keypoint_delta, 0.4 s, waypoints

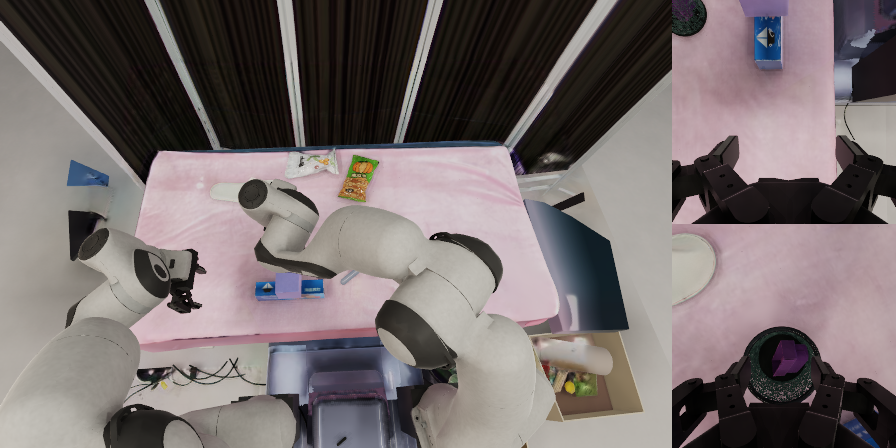R -146 947 462, 10 97 24, 92 0 -39, 54. L -363 902 253, 26 97 1, 4 0 -100, 85. Camera 1087, 0 90 44, 100 0 0

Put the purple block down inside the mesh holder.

R500425500472501511529500488 L500500500501500495500500504
